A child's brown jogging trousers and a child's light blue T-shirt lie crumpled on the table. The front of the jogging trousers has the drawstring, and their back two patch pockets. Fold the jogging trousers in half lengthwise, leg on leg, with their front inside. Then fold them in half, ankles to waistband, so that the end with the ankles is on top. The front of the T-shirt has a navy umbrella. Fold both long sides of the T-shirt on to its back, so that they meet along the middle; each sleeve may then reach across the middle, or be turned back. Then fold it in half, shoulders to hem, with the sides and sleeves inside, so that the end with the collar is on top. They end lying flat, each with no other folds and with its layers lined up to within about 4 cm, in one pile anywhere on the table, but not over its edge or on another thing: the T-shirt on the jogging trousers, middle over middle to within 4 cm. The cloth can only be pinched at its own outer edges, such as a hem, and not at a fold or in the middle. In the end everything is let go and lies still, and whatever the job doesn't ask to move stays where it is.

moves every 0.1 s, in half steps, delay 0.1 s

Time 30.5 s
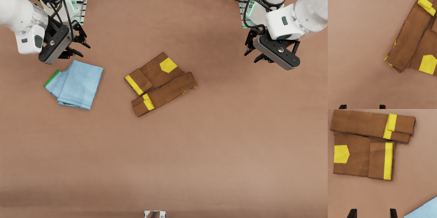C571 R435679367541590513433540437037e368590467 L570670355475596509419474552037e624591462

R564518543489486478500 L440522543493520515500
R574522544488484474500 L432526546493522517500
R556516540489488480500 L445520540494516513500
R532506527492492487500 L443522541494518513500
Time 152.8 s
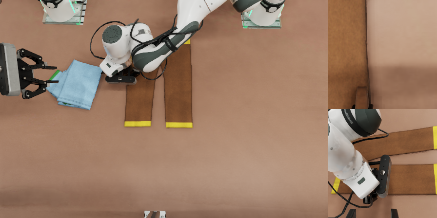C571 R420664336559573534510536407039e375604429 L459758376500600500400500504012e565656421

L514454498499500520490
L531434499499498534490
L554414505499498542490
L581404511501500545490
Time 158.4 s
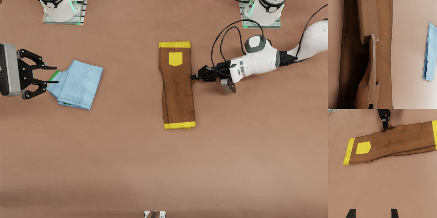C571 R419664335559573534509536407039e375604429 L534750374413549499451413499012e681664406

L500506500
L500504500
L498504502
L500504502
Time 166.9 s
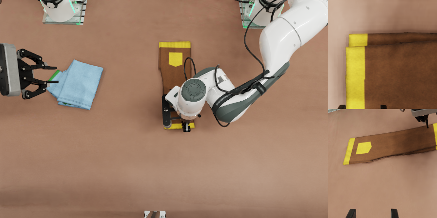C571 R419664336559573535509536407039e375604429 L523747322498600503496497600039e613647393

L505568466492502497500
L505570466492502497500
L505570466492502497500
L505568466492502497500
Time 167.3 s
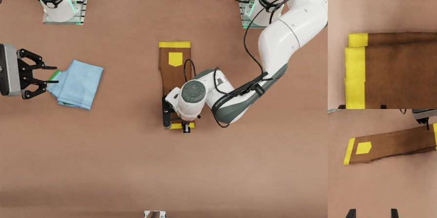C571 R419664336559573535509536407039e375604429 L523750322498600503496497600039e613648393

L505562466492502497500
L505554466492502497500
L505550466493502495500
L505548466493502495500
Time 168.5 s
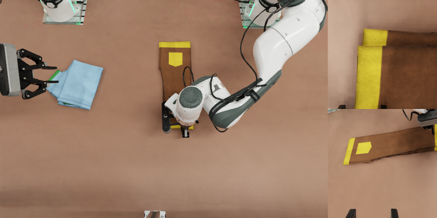C571 R419664336559573535509536407039e375604429 L523757318500600500497500600039e611654392

L504502499
L504502499
L504504499
L504502501
L504502501
L504502501
L504504501500500500462
L504506499500500500462
L504506499500500500462
L504510501502498500476
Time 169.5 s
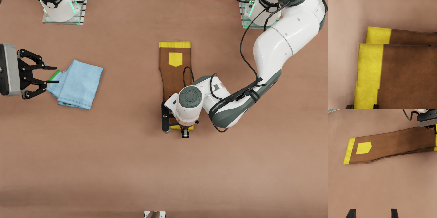C571 R419664336559573535509536407039e375604429 L524757317500600499498501600018e611654392

L498508510504498501488
L498508510504498501488
L498508510504498501488
L498508510
L498508510
L498508510
L498508510
L498508510
L498508510
L498508510
L498508510
L499486508494498501490
L499462508484498501490
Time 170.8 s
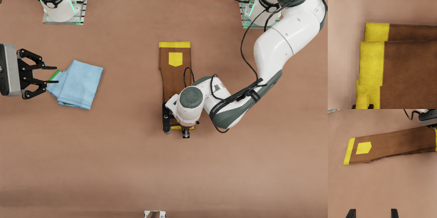C571 R419664336559573535509536407039e375604429 L524757317500600499498501600012e611653392

L499448516469498501490
L505434531457496501490
L514418551452496498490
L526406565448496496490
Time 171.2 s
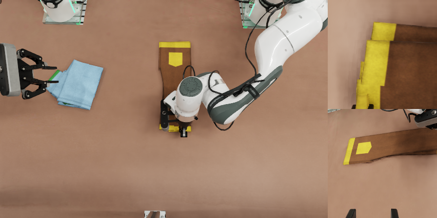C571 R419664336559573535509536407039e375604429 L520754314496599483499517599012e613649393

L536396577446494493490
L542388580446492493490
L546386580446492495490
L546384578446492495490
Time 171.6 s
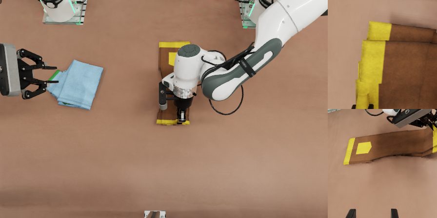C571 R419664336559573535509536407039e375604429 L518743321495591458499542591012e615632400

L544382578446490495490
L541378582446490497490
L539370585446490497490
L541366588446488497490
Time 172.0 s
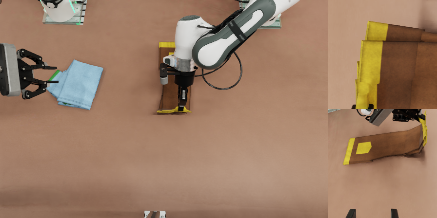C571 R419664336559573535509536407039e375604429 L519730331494578437500563578012e613616412

L544364590448488498490
L544364592451488500490
L543372600457490501490
L544378602461490502490
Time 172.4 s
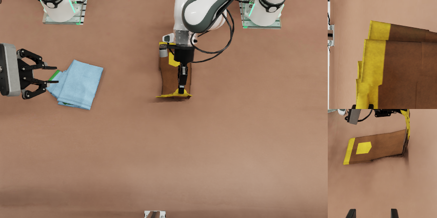C571 R419664336559573535509536407039e375604429 L518715344495563423500578563012e610604429

L547392599465490500490
L549404597469488501490
L549420583475484502490
L549432585477484502490
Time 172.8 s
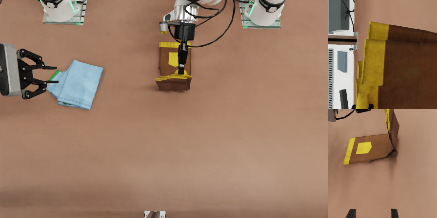C571 R419664336559573535509536407039e375604429 L518704358493552415502586552012e610596447

L548442589479484505490
L547452585481484505490
L546466589483484505490
L546478591483484505490
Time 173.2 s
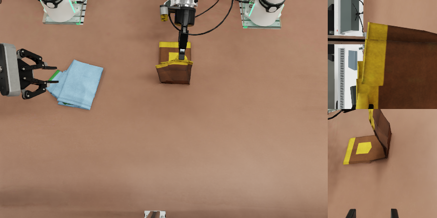C571 R419664336559573535509536407039e375604429 L518699371493546411502589546012e610594459

L546486580483484505490
L546500580485486506490
L546512580487486506490
L545516570489484506490
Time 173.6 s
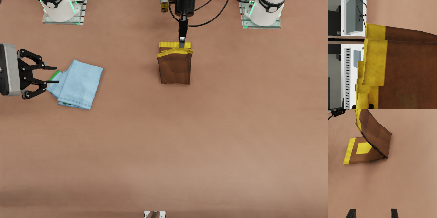C571 R419664336559573535509536407039e375604429 L519700383493541409502591541012e610593465

L543528570491484505490
L537542569495484505490
L534550562499486504490
L534562562501486504490
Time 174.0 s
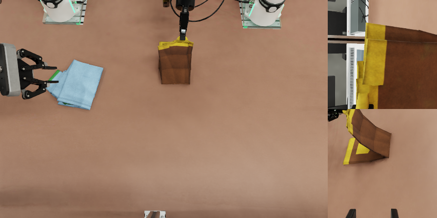C571 R419664336559573535509536407039e375604429 L520704394493537407501593537012e608594464

L533568560501486504490
L532562554499486504490
L528566555499488504490
L522568554497490504490
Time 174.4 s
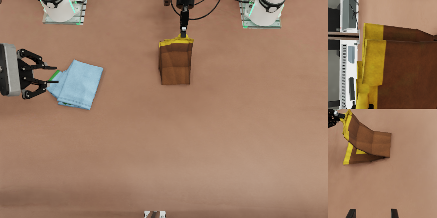C571 R419664336559573535509536407039e375604429 L522714404495539408500592539012e602597454

L517560545497492504490
L513564543495492503490
L514568541495492503490
L513562534495492503490
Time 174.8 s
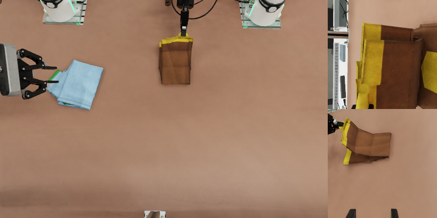C571 R419664336559573535509536407039e375604429 L523725413495539408500592539012e593603445

L512566536498492502490
L512564536498492502490
L511556532497494504490
L511536520495494503490
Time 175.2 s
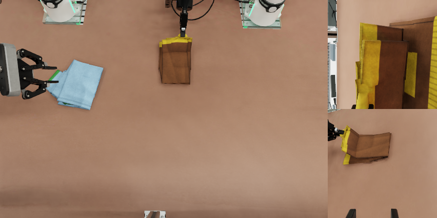C571 R419664336559573535509536407039e375604429 L523736420495541409501591541012e583611440

L512526514497494504490
L511518508500494502490
L511514506502494502490
L512510504502494502490
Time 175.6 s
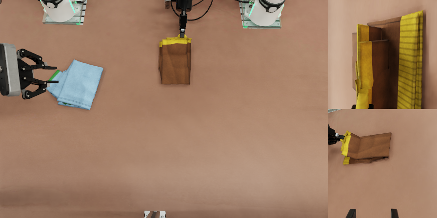C571 R419664336559573535509536407039e375604429 L523743425495544410502590544012e578617438

L512510504501494504490
L513514506502494502490
L513514506502494502490
L513516506504494503490
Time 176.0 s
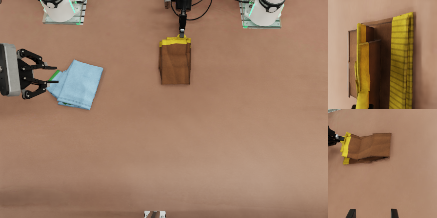C571 R419664336559573535509536407039e375604429 L523745426495545411502589545012e577618437

L514516504504494503490
L514512500501494504490
L515504496499494504490
L513498494497494504490
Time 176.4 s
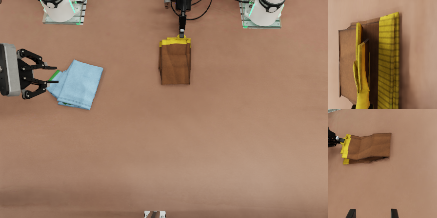C571 R419664336559573535509536407039e375604429 L523748428496548412502588548012e576619437

L513494494497494504490
L511492494495496505490
L513492492495496505490
L511492492495496503490
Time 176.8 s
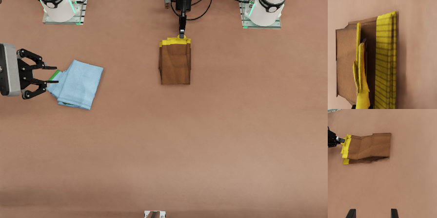C571 R419664336559573535509536407039e375604429 L523749428496548413501587548012e576620437

L511490494
L509488495
L509488497
L508490499
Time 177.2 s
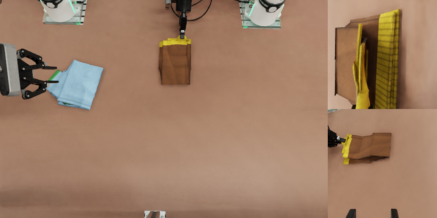C571 R419664336559573535509536407039e375604429 L524749427496548412500588548012e576620437

L508490499
L508492499
L508492499
L506492499
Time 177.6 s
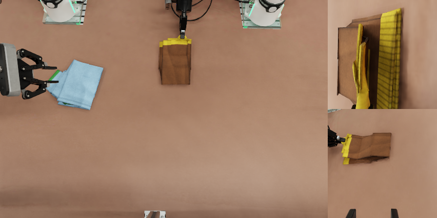C571 R419664336559573535509536407039e375604429 L524749427496547412500588547012e575620437

L504494499
L502496500
hold
hold
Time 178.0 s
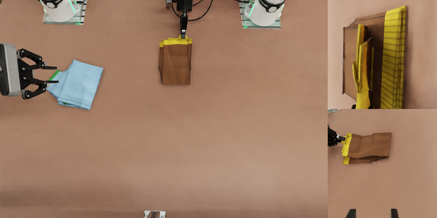C571 R419664336559573535509536407039e375604429 L524748427497546411500589546012e576619438

L499502504
L500504502
hold
hold
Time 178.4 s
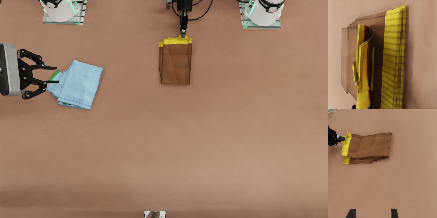C571 R419664336559573535509536407039e375604429 L525747427497546411500589546012e576619438

hold
hold
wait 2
R488516502501502504500 L500502500500500500540
R475534502503502509500 L500500500500500500540
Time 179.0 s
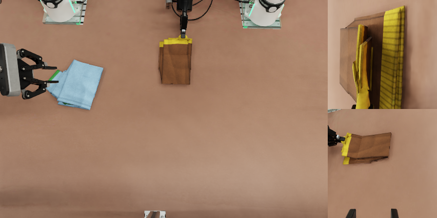C571 R419664336559573535509536407039e375604429 L524748427497547412500588547012e576619438

R465550504504502513500 L496482514500500500540
R458562507504502515500 L492462527500500500540
R454568511503502519500 L481450507515504505535
R454568511501500518500 L467442476529508509522
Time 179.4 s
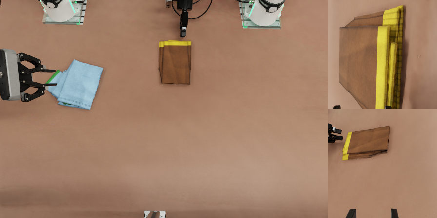C571 R416669335557574536507539408039e375605428 L524747429497548412499588548055e578617438

R456562511501500518500 L466440438537510512509
R460556512499500516500 L473438402537508510500
R464550510500500514500 L482444398529508509500
R464550510500500514500 L481448406527510508500
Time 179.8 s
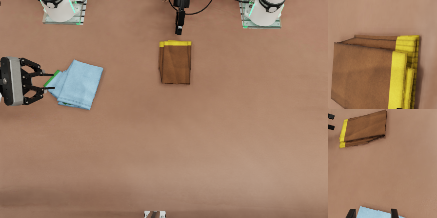C571 R411677336552577537503541409039e375605427 L518740423491564424495576565070e592607438

R464550510500498514500 L475452417527512510500
R464548510498498514500 L472454425525512510500
R464550510497498516500 L474448421527512510500
R462550512499500516500 L479444418527510510500
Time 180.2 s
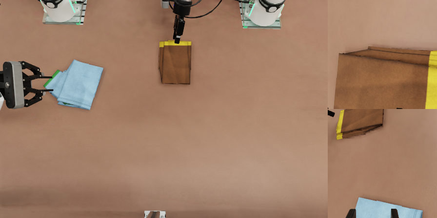C571 R407682336549579537501543410039e375606426 L515735411484575436494564577070e606599442

R466548513500498514500 L479442420525510510500
R466546511500498514500 L483432416521508509500
R466546511500498514500 L487426417516508511500
R466548511499498516500 L491420416514508512500
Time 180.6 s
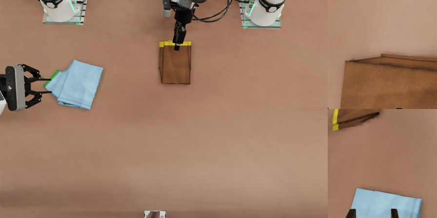C571 R403688337546580538499544410039e375606426 L514729401477584451494550587070e612596446

R470538509498498514500 L495432430505506509500
R472538510498498512500 L504438438503506507500
R478528511498498510500 L507452457
R474532510498498512500 L511454457500506502500
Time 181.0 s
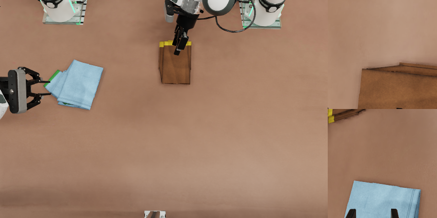C571 R400692337543581539496545411039e376607425 L513721392471587459494541591070e613594453

R476526510498498510500 L513456456497504504500
R474532510498498512500 L517448448499504504500
R478526511498496510500 L513454459
R480524509496496510500 L508464473500506502500
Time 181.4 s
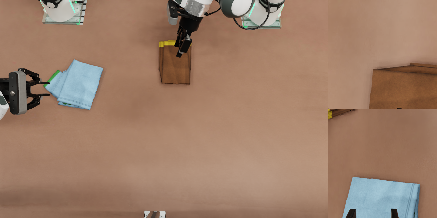C571 R398695337542582539495545411039e376607425 L515715386469587462493538592070e612593462

R476528510498496512500 L509458467503506505500
R472536510498498514500 L515450458509508509500
R468542511498498514500 L523440443512510512500
R472538512498498512500 L521454457509510508500
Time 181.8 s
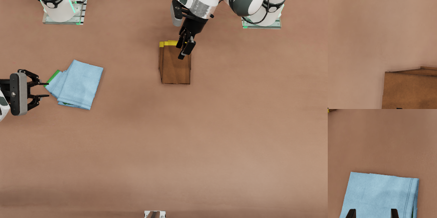C571 R396698337540583539494545411039e376607424 L517708380464586464492535593070e614592465

R471538514500498514500 L517454458511510510500
R469540513500498514500 L510450461514510514500
R468542511500498514500 L510442453515514519500
R472536512498498514500 L506456464514514514500
